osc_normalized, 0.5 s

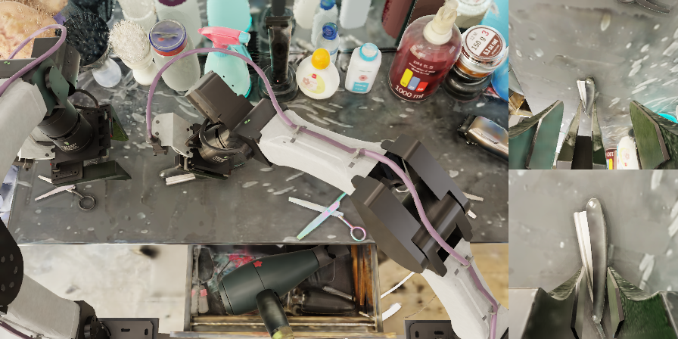R 302 145 19, -6 68 -73, 100 5 -3, 22. L 301 271 84, -6 -8 -99, 98 17 -8, 71. Camera 6 4 848, 33 4 -94, 1 -100 -4

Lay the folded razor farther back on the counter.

[-0.002, -0.001, 0.032, -0.012, 0.001, -0.008, 1.00, 0.004, 0.008, 0.006, -0.002, 0.006, 0.005, -0.66]
